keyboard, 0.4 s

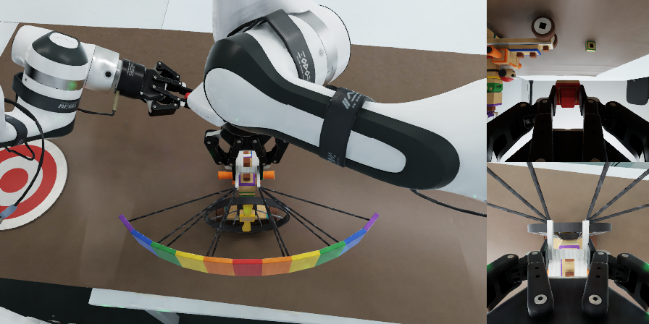R 4 605 321, 2 96 -27, -100 2 0, 44. L -122 683 551, 87 49 1, -1 -1 100, 31. Camera 859, -1 87 49, 100 1 0

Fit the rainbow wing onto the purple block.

R> f5 x40 L> x30
